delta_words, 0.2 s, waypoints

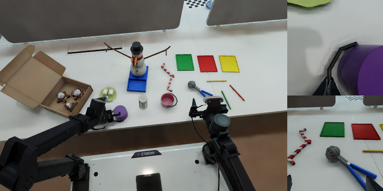R 268 707 372, -7 22 97, 100 2 7, 88. L -193 804 337, 22 85 48, 96 -27 5, 4. Camera 824, -2 87 49, 100 2 0

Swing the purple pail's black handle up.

L up 4 near 1 tipnear 1 tipleft 1 close 4
